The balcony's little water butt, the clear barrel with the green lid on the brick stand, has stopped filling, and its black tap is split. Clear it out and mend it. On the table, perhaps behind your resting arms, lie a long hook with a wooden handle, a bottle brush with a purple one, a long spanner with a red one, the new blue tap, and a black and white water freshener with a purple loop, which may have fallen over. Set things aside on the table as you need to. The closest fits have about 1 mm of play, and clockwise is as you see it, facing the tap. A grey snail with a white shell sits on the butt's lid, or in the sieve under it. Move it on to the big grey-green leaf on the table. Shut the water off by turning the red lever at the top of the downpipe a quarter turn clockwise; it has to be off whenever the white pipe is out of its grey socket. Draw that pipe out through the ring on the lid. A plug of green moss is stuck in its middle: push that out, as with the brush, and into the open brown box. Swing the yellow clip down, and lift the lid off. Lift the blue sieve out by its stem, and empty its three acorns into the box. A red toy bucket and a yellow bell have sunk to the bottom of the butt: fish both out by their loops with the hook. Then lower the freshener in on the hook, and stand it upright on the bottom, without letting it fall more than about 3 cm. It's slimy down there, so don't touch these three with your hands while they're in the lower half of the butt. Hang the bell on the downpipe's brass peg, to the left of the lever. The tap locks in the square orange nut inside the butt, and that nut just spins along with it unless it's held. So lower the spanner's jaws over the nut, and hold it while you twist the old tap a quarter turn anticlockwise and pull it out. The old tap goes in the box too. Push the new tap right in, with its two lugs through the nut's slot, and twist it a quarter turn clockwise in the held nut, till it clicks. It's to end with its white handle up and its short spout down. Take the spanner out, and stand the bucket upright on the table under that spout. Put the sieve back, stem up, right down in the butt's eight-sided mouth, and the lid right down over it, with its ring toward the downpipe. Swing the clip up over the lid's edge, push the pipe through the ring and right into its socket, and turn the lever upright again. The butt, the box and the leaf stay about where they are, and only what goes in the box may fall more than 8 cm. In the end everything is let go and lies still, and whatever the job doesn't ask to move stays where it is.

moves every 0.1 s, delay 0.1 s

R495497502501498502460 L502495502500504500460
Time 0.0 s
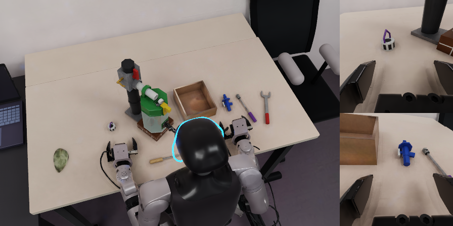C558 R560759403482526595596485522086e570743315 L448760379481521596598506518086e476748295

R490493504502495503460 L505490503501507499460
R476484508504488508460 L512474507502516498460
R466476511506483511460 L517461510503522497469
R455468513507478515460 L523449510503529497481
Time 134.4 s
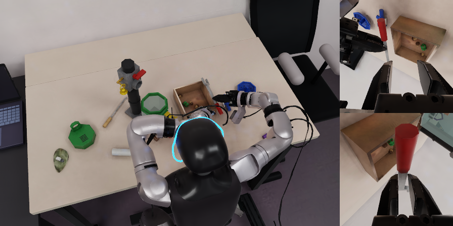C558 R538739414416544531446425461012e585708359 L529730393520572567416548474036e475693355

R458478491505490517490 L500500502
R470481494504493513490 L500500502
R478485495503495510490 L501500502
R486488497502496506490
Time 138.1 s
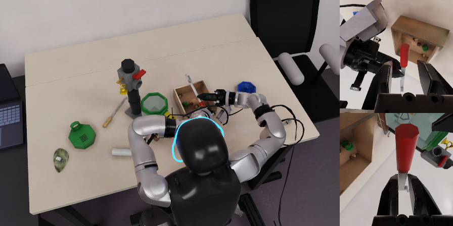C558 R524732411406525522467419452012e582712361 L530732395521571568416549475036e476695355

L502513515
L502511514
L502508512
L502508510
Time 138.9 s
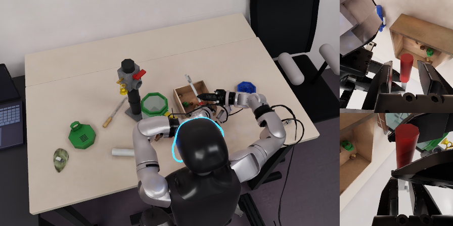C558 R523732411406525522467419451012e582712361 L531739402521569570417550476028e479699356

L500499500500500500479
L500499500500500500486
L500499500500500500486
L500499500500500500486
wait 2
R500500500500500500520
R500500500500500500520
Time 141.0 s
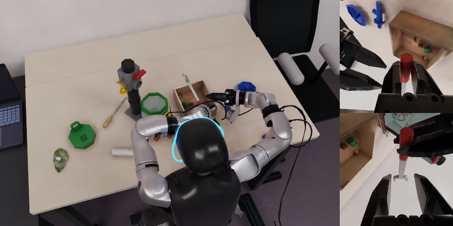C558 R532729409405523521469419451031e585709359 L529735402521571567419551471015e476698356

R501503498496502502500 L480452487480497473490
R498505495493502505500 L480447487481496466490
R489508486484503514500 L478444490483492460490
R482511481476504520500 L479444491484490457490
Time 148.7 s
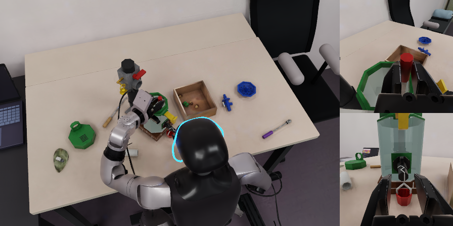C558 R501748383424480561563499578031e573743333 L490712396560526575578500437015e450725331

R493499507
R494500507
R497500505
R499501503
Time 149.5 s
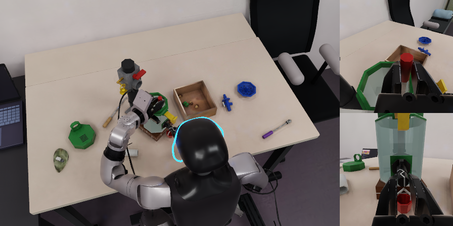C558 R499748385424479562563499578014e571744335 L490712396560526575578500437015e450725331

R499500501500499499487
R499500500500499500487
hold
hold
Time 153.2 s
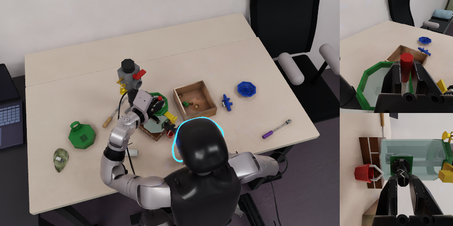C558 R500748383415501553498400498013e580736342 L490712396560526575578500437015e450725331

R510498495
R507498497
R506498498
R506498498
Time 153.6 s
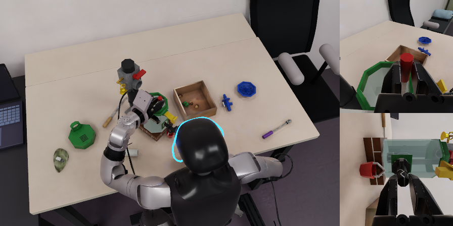C558 R503748381415502553497400499013e582734341 L490712396560526575578500437015e450725331

R507497498501501501490
R506496498
R507496498
R505496499
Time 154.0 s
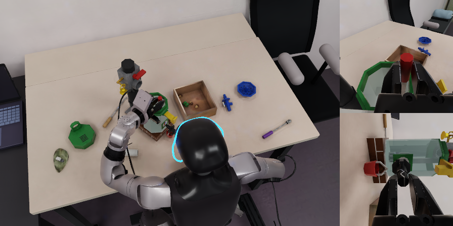C558 R505749379415502553497400500013e583733339 L490712396560526575578500437015e450725331

R503495501
R501495502
R502496502
R502497502
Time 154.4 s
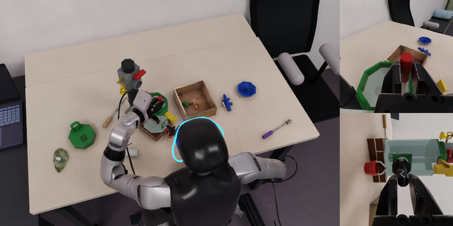C558 R505748378415502553498400500013e584733339 L490712396560526575578500437015e450725331

R502497503
R502496503
R502497503
R502497503
R502497503
R502497503
R502497503
R502497503
R501497502
R500498501
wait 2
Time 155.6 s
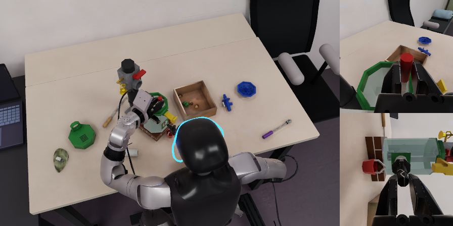C558 R506748379415501553498400499013e584733339 L490712396560526575578500437015e450725331

hold
R506497499
R511495497
R520491514500503494490
R526488531499505489490
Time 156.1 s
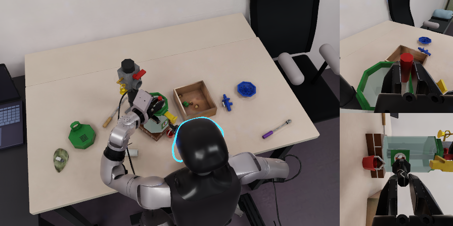C558 R508747379416502554496400498013e586730339 L490712396560526575578500437015e450725331

R521483552496505483490
R511479563493504480490
R509480566486505477490
R516487565480508474490
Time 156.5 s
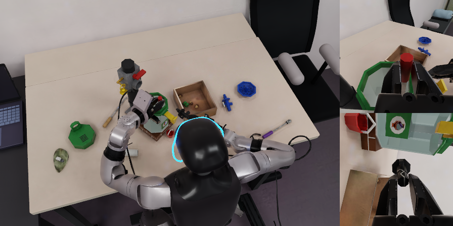C558 R514741397421523557474404502014e588719348 L490712396560526575578500437015e450725331

R522490556477510475490
R525490547477511478490
R525492535479511483490
R523493528483510487490
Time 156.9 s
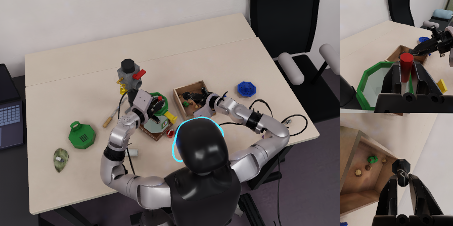C558 R519736415438558553448419527014e583710360 L490712396560526575578500437015e450725331

R515509516489507493490
R509520510495504497490
R504526506
R503525507
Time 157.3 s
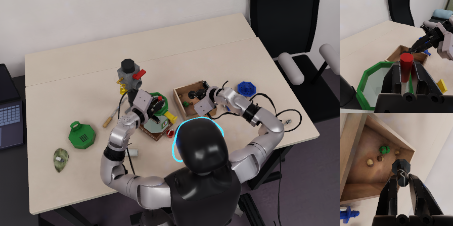C558 R523742419447571547442430541014e580710364 L490712396560526575578500437015e450725331

R503517507502502501490
R503510507502502501490
R502501507502502501490
R502497506502502501490
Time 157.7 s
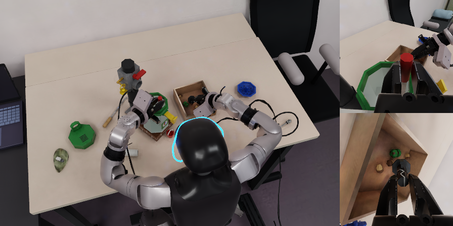C558 R523750419448571547442430541014e579713364 L490712396560526575578500437015e450725331

R502494506502502501520
R502494506502502501520
R501493506502501501515
R501493506
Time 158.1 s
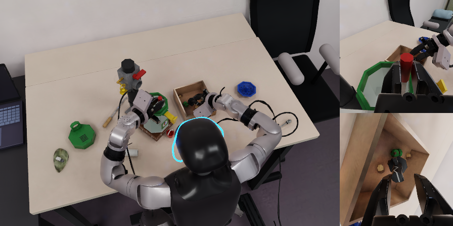C558 R523750419448571548442430541031e579713363 L490712396560526575578500437015e450725331

R501494505
R502493506
R502493506
R502487506
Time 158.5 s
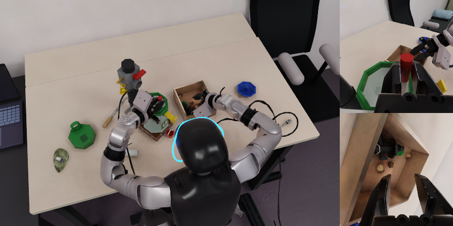C558 R523750419448571548442430541032e579713364 L490712396560526575578500437015e450725331

R502480506
R501466506
R500454506502502503500
R502459505500504506500
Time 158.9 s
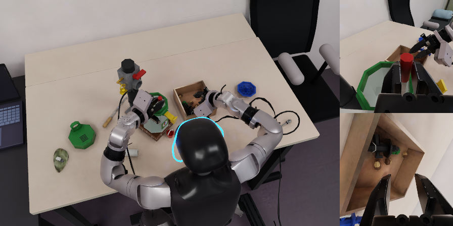C558 R524745419449571548441430540032e580711364 L490712396560526575578500437015e450725331

R504469504498505508500
R511483505495510518500
R519493506492515527500
R525497506490521535500
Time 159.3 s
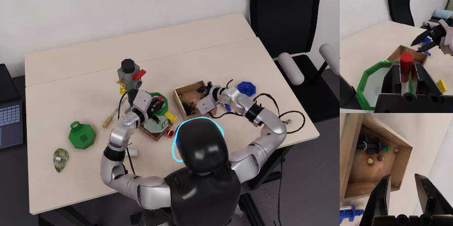C558 R526740419444568547452427549032e582709362 L490712396560526575578500437015e450725331

R526493508491524538500e515515476
R528491509492526539500e514517475
R530488510493527539500
R532488509493529538500
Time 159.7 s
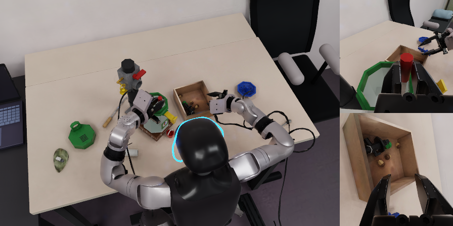C558 R536745418434551555501427568032e588715352 L490712396560526575578500437015e450725331

R533491506493529538500
R534495503493530536500
R534497502493531535500
R533503498491531533500
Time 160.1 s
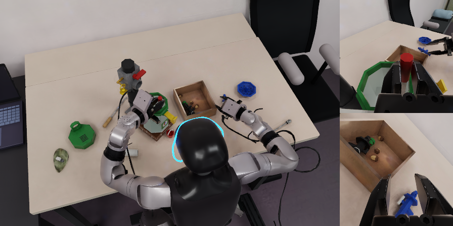C558 R547747417439532573553448567032e591721342 L490712396560526575578500437015e450725331

R533511494489532531500
R529516492489529526500
R525518491489526522500
R521516492491521516500
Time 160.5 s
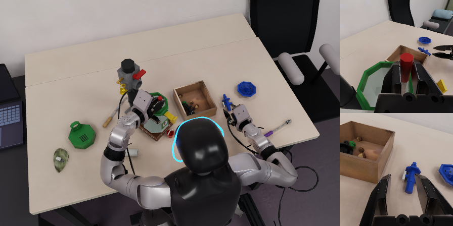C558 R557754413459526588587482546032e590727332 L490712396560526575578500437015e450725331

R518514492492517513500
R513509495494512509500
R509505497496508506500
R506502500498505503500
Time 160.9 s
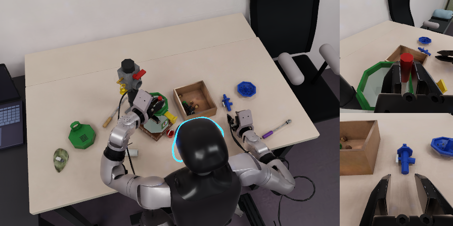C558 R561759410472530591595499530032e588730327 L490712396560526575578500437015e450725331

R505500501500503501500e497504497
R504499501
R504498502
R503498501
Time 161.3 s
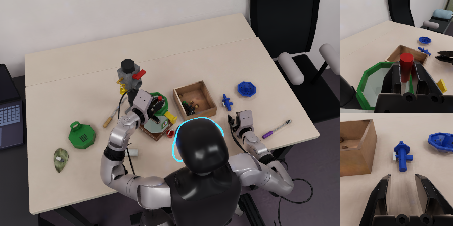C558 R562760410474530592596501526032e588731326 L490712396560526575578500437015e450725331

R503498501
R503498501
R504499501
R504499501
R504499501
R504499501
R504499501
R504499501
R503499501
R503500501
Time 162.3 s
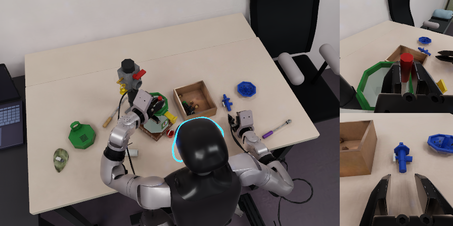C558 R562759410475530592596500526032e588731326 L490712396560526575578500437015e450725331

hold
hold
hold
hold
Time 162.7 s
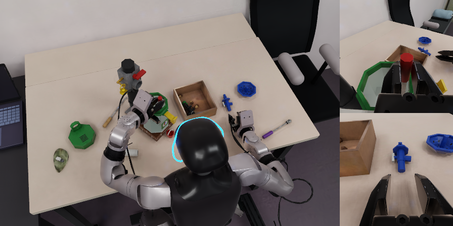C558 R563759410475530592597500526032e588731327 L490712396560526575578500437015e450725331

R499502505
R498506510
R495510516
R494515518
R494513516
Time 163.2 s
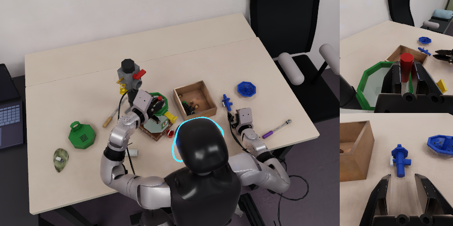C558 R562761415475529592597501526032e586733330 L490712396560526575578500437015e450725331

R495511514
R496507511
R496506509
R496504505
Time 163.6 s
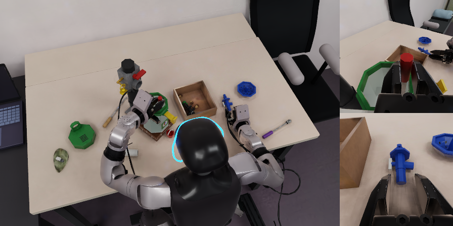C558 R561764420476530592597501525032e583735335 L490712396560526575578500437015e450725331

R496502502
R496500501500498500467
R496500501500498500467
R497499501500499500482
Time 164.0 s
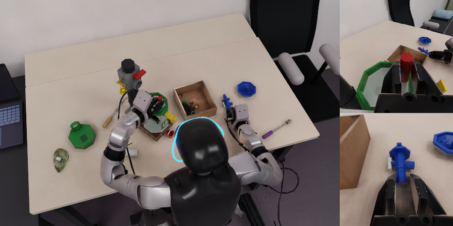C558 R561765420475530592597501526016e583735336 L490712396560526575578500437015e450725331

R497499501500499500487
R497499501500499500487
R497499501500499500487
R497493501
R497486501
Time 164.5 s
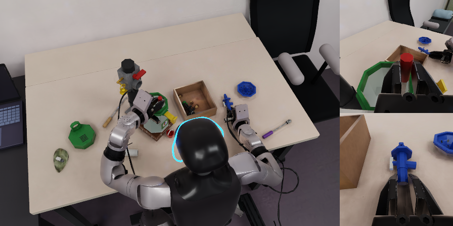C558 R561765420475531592596501526013e583735336 L490712396560526575578500437015e450725331

R496473500
R498465499
R482461491502496502490
R468461484504493503490
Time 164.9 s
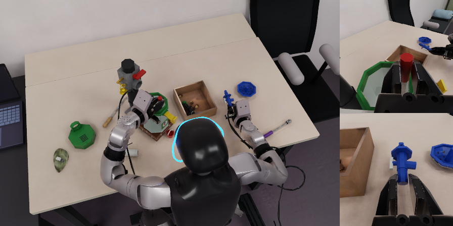C558 R560756420474531592596500527013e586732336 L490712396560526575578500437015e450725331

R452467474503488503490
R445472469500485503490
R440482463497483502490
R438492459494482501490e496504505
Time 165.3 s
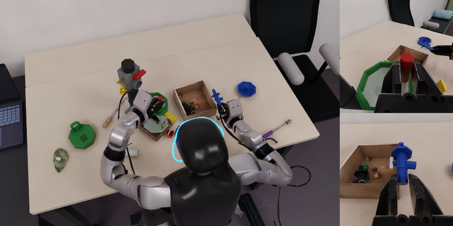C558 R544745411461528588591502541013e588730335 L490712396560526575578500437015e450725331

R440497455492481500490
R442501452491481499490
R449509449490481495490
R454514448491482493490
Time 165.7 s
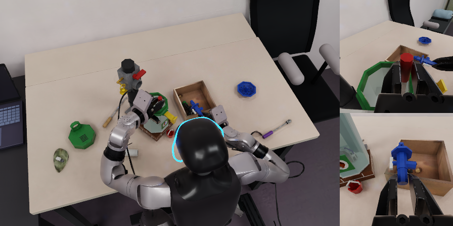C558 R524743397443534575581505559013e586731338 L490712396560526575578500437015e450725331

R463516452493483491490
R468514456495484491490
R476510468498487492490
R479507476499489495490
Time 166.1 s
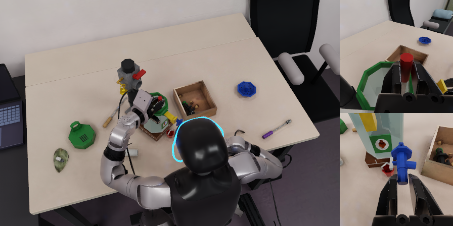C558 R512747382434544561569502573013e582734342 L490712396560526575578500437015e450725331

R485505489499493497490
R488503496499496499490
R493503499
R496503498
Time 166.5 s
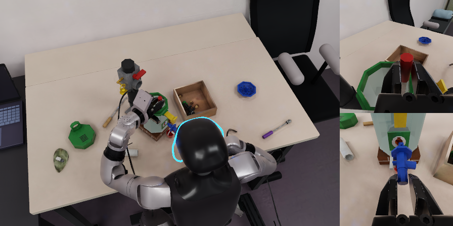C558 R507747379432547556563500577013e578735346 L490712396560526575578500437015e450725331

R498501498
R497500498
R498500498
R498500499
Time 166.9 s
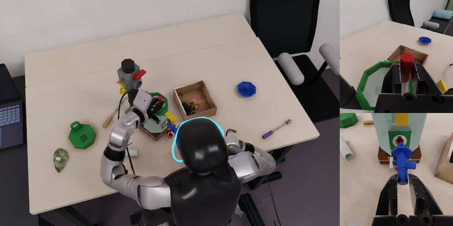C558 R507748379432547556563500578013e578735346 L490712396560526575578500437015e450725331

R498501498
R498501498
R498501498
R498501498
R498501499
R498501498
R498500498
R498500498
R498500498
R498500498
R498500498
R498500498
R498500498
R498500498
R498500498
R498500498
R498500498
R498500498
R498500498
R498500498
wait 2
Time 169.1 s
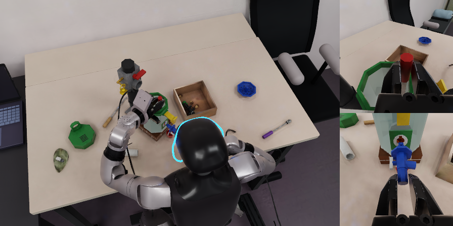C558 R506748379431547555563500578013e578736346 L490712396560526575578500437015e450725331

hold
R499500501
R498500502499500499490
R496501504
R495502505
R497502504
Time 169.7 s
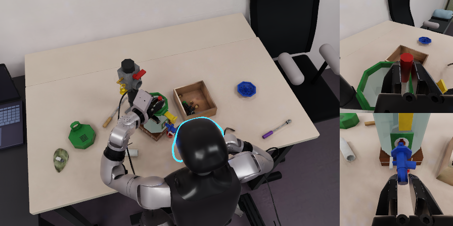C558 R505747380431547555562500578013e576736348 L490712396560526575578500437015e450725331

R496502504
R496502505
R496502504
R496501504
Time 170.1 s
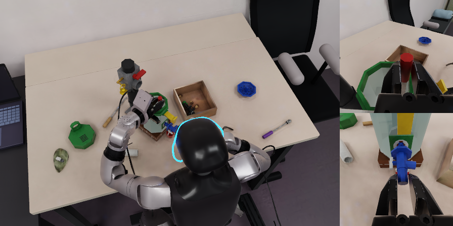C558 R504748381432548555563500578013e574736349 L490712396560526575578500437015e450725331

R495501505
R496500505
R495500505
R494500505
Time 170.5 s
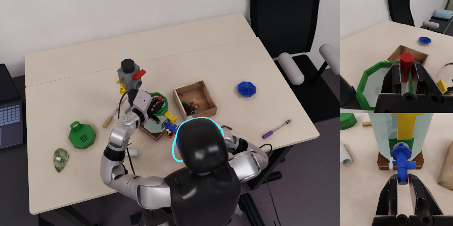C558 R502748382432548555563500578013e572737351 L490712396560526575578500437015e450725331

R495500505
R495500505
R495500505
R496500503
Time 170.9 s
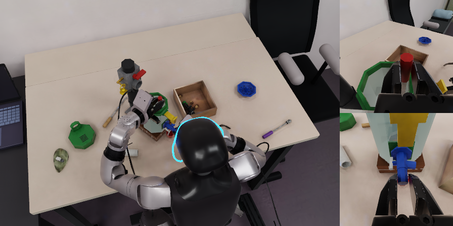C558 R500748384432549555563500578014e571737352 L490712396560526575578500437015e450725331

R498500502
Re503497503
Re503497502
hold
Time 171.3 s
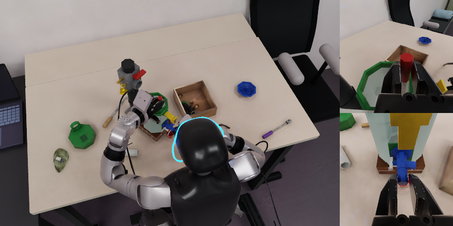C558 R500748384432549555563499578014e570736353 L490712396560526575578500437015e450725331

hold
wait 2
R499499501497500504490
R499498501493500506490
R499498500487500512490
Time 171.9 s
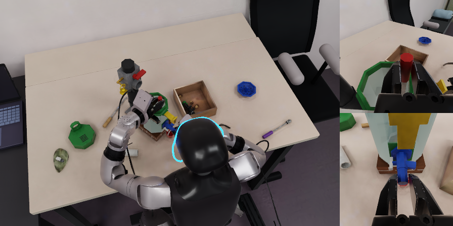C558 R500748384432549554563502578014e571736353 L490712396560526575578500437015e450725331

R499498500482500516490
R499498500478500519490
R499498501477499519490
R499498500477499520490
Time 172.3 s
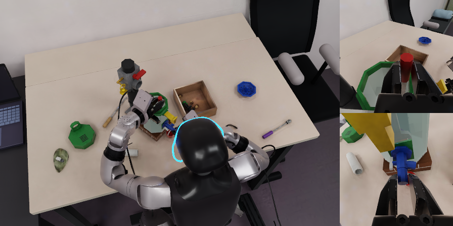C558 R500748384423547544560529574014e574736350 L490712396560526575578500437015e450725331

R499498500477500520490
R499498500477500520490
R499498500477500520490
R499498500476499520490
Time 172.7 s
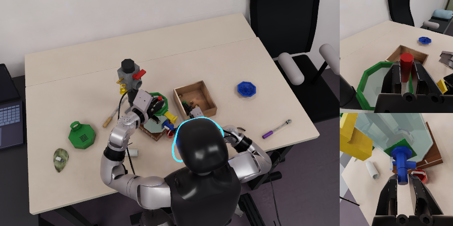C558 R500748384414538532550560562014e575737347 L490712396560526575578500437015e450725331

R499498500476499520490
R499498500476500520490
R499498500476500520490e490510493
R499498500477500520490e487511493
